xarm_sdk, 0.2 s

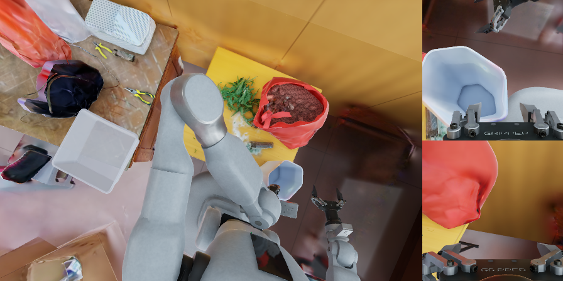R 302 -348 145, 79 20 -58, 24 -97 -1, 102. L 185 -95 335, 7 -37 -93, -98 -18 -1, 54. Camera 241 190 1271, 6 2 -100, 35 -93 0
right.set_servo_cartesian([302.3, -347.7, 145.0, -178.9, -54.6, 12.7])
right.set_gripper_position(850)
left.set_servo_cartesian([185.4, -94.5, 334.7, -179.7, -22.2, -79.6])
left.set_gripper_position(455)

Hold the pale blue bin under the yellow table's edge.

left.set_servo_cartesian([181.2, -105.0, 310.5, -179.6, -21.6, -79.5])
left.set_gripper_position(404)
